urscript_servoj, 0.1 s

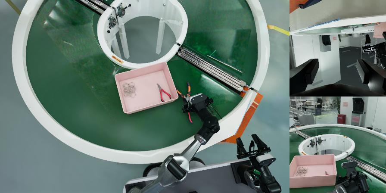R joints 3 0 1 -2 15 7, 191 -293 119, 99 4 -16, -3 100 6, 71. L joints -56 140 -126 45 62 -82, 448 -91 75, 75 4 -66, -15 98 -10, 70. Camera 246 211 996, 27 -5 -96, -18 -98 0
servoj([0.0459, 0.0065, 0.0211, -0.0310, 0.2698, 0.1252]) # right
rq_move(0) # right
servoj([-0.9750, 2.4459, -2.1985, 0.7922, 1.0743, -1.4256]) # left
rq_move(2) # left

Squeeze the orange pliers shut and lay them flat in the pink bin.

servoj([-0.9288, 2.5574, -2.3748, 0.7187, 1.1248, -1.2953]) # left
rq_move(1) # left
